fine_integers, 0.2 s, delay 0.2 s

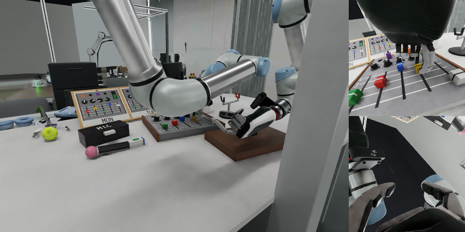R 137 -16 158, 76 57 30, -43 80 -42, 46, tips 29 101 208, 30 160 208, 11 102 144, -14 105 142, -31 108 141. L 402 -114 57, 0 0 -100, 98 -20 0, 25, tips -29 99 211, -31 138 211, -14 98 148, 10 103 143, 26 109 141. Camera -361 557 398, 78 -54 -31, -57 -82 0
13685,-1608,15762,-6643,10790,1575,4614,2871,10071,20758,3044,15999,20802,1088,10235,14429,-1399,10464,14223,-3138,10785,14129,40205,-11436,5739,24289,19885,-30,2455,-2905,9877,21065,-3113,13802,21087,-1443,9768,14795,980,10328,14340,2646,10852,14056

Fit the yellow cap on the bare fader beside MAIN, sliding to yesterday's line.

13688,-1615,15762,-6634,10780,1578,5336,2843,10139,20728,3039,15955,20796,1090,10235,14415,-1398,10464,14215,-3138,10785,14128,41584,-11817,5737,24315,19868,-68,0,-2909,9863,21072,-3119,13844,21102,-1443,9768,14793,980,10328,14338,2645,10852,14051
